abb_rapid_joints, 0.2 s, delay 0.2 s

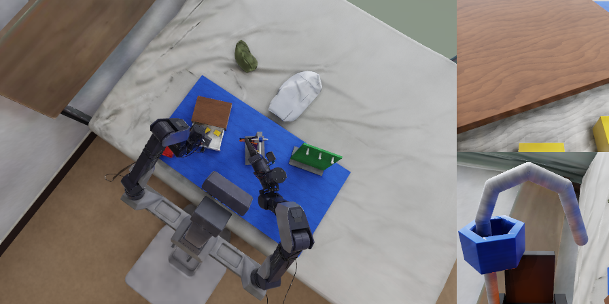R joints 41 110 -53 -70 19 56, 399 29 308, 51 86 -1, 21 -14 -97, 37. L joints -16 119 -28 -68 15 -7, 385 250 48, 67 0 -74, 1 -100 0, 23. Camera 208 -14 1204, 13 9 -99, 55 -83 -1
T_ROB_R: MoveAbsJ [40.8,109.9,-52.5,-70.3,19.1,56.1], vmax, fine, tool0;
T_ROB_R: g_MoveTo 36.7;
T_ROB_L: MoveAbsJ [-16.4,118.7,-27.6,-68.0,15.1,-6.6], vmax, fine, tool0;
T_ROB_L: g_MoveTo 23.2;

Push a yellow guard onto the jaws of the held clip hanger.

T_ROB_R: g_MoveTo 0.0;
T_ROB_L: MoveAbsJ [-17.5,107.5,-26.3,-58.4,16.1,-7.0], vmax, fine, tool0;
T_ROB_L: g_MoveTo 0.0;
